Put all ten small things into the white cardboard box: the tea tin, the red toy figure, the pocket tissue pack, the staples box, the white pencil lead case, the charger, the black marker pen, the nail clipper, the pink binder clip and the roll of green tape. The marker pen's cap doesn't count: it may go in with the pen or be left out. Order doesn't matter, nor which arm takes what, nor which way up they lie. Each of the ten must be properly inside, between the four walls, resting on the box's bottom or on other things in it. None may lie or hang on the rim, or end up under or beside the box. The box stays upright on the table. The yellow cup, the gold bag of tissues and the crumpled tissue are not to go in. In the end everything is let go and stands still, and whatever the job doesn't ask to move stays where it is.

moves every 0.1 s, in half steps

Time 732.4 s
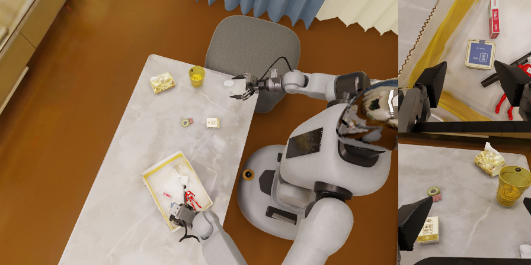C571 R538784404410542512513500599099e693742372 L475813258456588519547504588058e543695180

R490516476498496492500 L509456485505486503500
R491522471499496490500 L504460483503486503500
R491538463499496482500 L501452465502480501500
R491526463499496486500 L497458470503484503500
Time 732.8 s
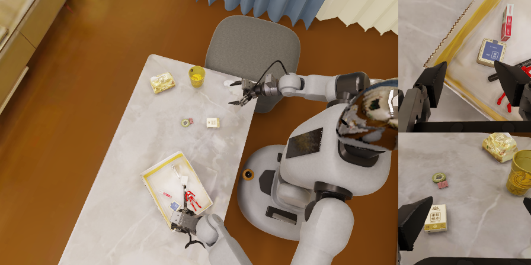C571 R536791397415552510511499599099e689745375 L476804250452587513533503594058e553694174

R489526464499496486489 L497460472505484503500e542504479
R490544459497494480489e470512545 L500456459504478501500
R486550452497494478484e460516555 L496454445502476501500
R488556453500494477490 L501458446502478501500
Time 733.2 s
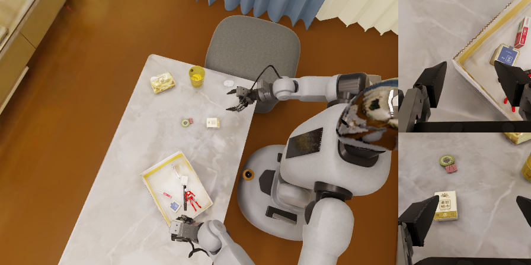C571 R534800390423564507508499600084e682747384 L476796240450586507517502599058e562694169

R486556452498492478486 L498458445502476501500
R485556456497494478490e428482623 L500462442502476500500
R484560463500494475493e409466647 L500466444502478500500
R489566464502492475500 L502470444502478500500
